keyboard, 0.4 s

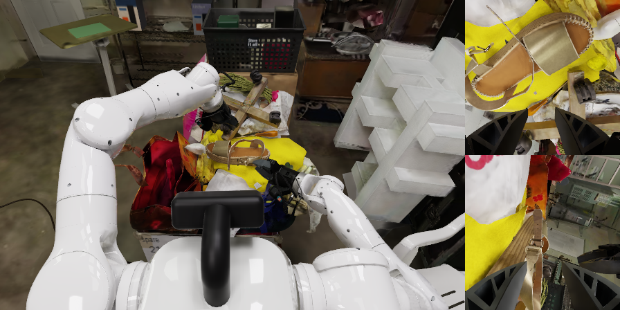R 91 692 679, -77 16 62, -31 -94 -15, 37. L -10 610 792, 31 87 40, -73 -6 68, 39. Camera 1173, 0 69 72, 100 0 0

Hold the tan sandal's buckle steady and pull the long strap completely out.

esc
